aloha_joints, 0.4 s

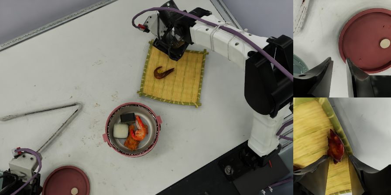R joints 6 121 90 -42 3 -24, 438 -282 25, 30 -1 -96, 47 -87 16, 31. L joints 9 75 48 -47 21 50, 243 309 75, 30 -31 -90, -70 -71 1, 22. Camera 158 2 775, 23 -14 -96, -48 -88 1
[0.154, 1.318, 0.834, -0.821, 0.368, 0.869, 0.25, 0.103, 2.113, 1.565, -0.741, 0.051, -0.416, 0.36]

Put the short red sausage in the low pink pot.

[0.154, 1.318, 0.834, -0.821, 0.368, 0.869, 0.24, 0.104, 2.100, 1.559, -0.741, 0.052, -0.420, 0.16]
